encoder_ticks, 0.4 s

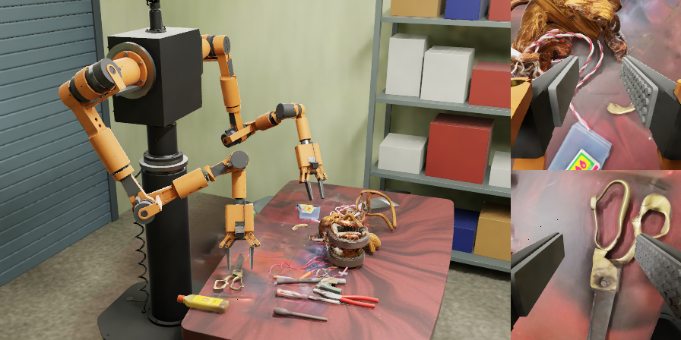R joints 120 -93 -121 -86 -9 115 91, 362 -217 52, 13 -32 -94, -92 -39 0, 59. L joints -95 -79 118 -117 -23 84 15, 486 227 129, 34 -42 -84, -78 -63 0, 37. Camera 938 -1681 939, -32 88 -34, 94 34 0
3409,985,674,1073,1946,3353,3089,59,967,1153,3390,713,1784,3006,2223,37

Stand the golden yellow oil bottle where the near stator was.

3331,1122,698,901,2056,3305,2898,60,967,1153,3390,713,1784,3006,2223,38
